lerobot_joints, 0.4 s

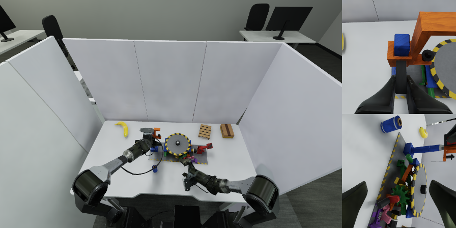R joints 49 95 -22 1 -37 -81, 243 -32 114, 58 64 -50, 46 24 85, 98. L joints -29 86 -56 36 31 -52, 371 172 185, 63 -2 -78, -4 -100 -1, 14. Camera -95 19 944, 68 4 -73, 5 -100 0
{"right_j1.pos": 49.3, "right_j2.pos": 94.8, "right_j3.pos": -21.9, "right_j4.pos": 1.0, "right_j5.pos": -37.0, "right_j6.pos": -80.7, "right_grip.pos": 98, "left_j1.pos": -28.6, "left_j2.pos": 86.3, "left_j3.pos": -56.1, "left_j4.pos": 36.1, "left_j5.pos": 31.3, "left_j6.pos": -51.6, "left_grip.pos": 14}

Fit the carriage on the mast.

{"right_j1.pos": 49.3, "right_j2.pos": 94.8, "right_j3.pos": -21.9, "right_j4.pos": 1.0, "right_j5.pos": -37.0, "right_j6.pos": -80.7, "right_grip.pos": 99, "left_j1.pos": -28.5, "left_j2.pos": 88.0, "left_j3.pos": -53.8, "left_j4.pos": 39.5, "left_j5.pos": 29.0, "left_j6.pos": -55.9, "left_grip.pos": 0}
